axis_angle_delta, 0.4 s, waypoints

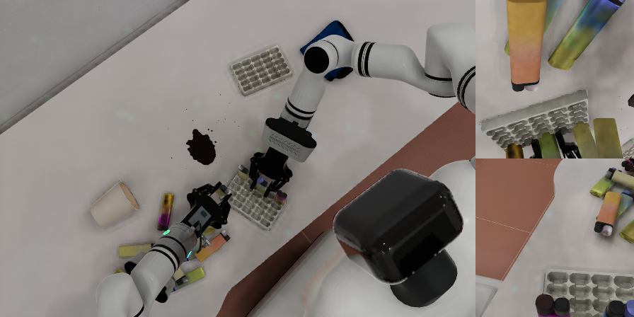R 262 -34 21, -16 62 -76, 97 25 0, 26. L 300 46 95, 17 -77 -62, 97 2 24, 22. Camera 117 178 1203, 18 -18 -97, -70 -71 0

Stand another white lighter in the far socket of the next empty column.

right rotation: -0.65 -0.33 0.69 0.1; gripper: 2.6
left position: 0.1 -3.7 -1.8; rotation: -0.32 0.77 0.54 17.1; gripper: 0.0
